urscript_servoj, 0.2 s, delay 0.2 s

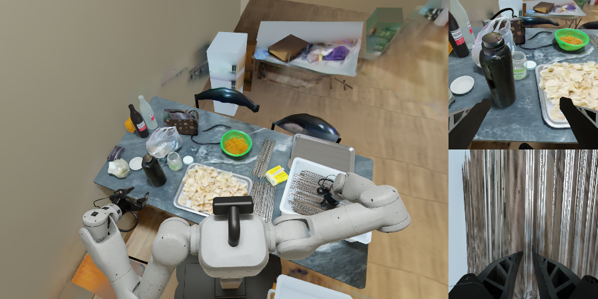R joints -100 34 49 -106 46 2 36, 234 -477 92, 3 8 -100, 92 -40 -1, 17. L joints 132 -65 -165 -129 -17 50 -79, 256 404 275, 75 -31 -58, -36 -93 3, 82. Camera -190 25 1287, 55 -1 -84, -3 -100 -1
servoj([-1.7522, 0.5965, 0.8476, -1.8520, 0.7998, 0.0385, 0.6260]) # right
rq_move(203) # right
servoj([2.3061, -1.1330, -2.8882, -2.2470, -0.3054, 0.8672, -1.3824]) # left
rq_move(0) # left

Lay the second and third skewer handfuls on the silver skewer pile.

servoj([-1.7616, 0.5856, 0.8539, -1.8498, 0.7944, 0.0473, 0.6165]) # right
rq_move(206) # right
